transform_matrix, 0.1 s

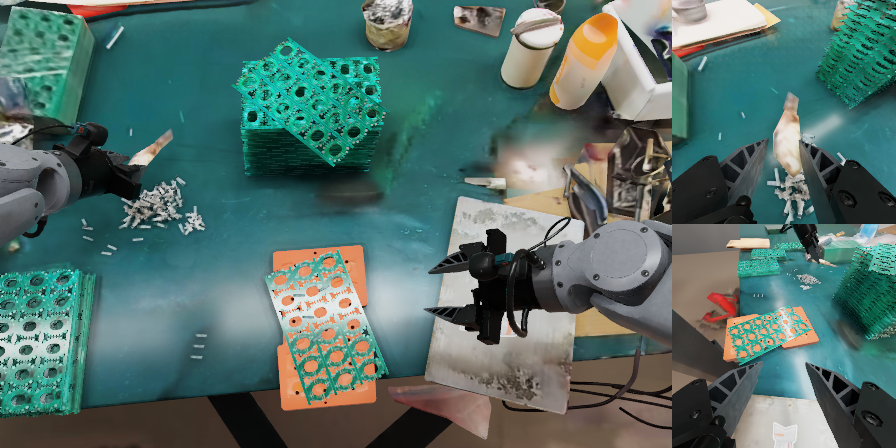R 338 -142 123, 5 73 -68, 100 -7 0, 50. L 501 325 67, 60 -22 -76, -35 -94 0, 33. Camera 101 -39 858, 40 5 -92, 12 -99 0
right matrix: 0.044 0.998 0.053 0.338 0.679 -0.069 0.731 -0.142 0.733 0.004 -0.680 0.123; gripper: 0.050
left matrix: 0.714 -0.353 0.605 0.501 -0.273 -0.936 -0.224 0.325 0.645 -0.005 -0.764 0.067; gripper: 0.033

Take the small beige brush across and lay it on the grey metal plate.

right matrix: 0.045 0.998 0.049 0.338 0.678 -0.067 0.732 -0.129 0.734 0.000 -0.680 0.121
left matrix: 0.687 -0.432 0.584 0.472 -0.333 -0.902 -0.276 0.328 0.646 -0.005 -0.763 0.074; gripper: 0.015
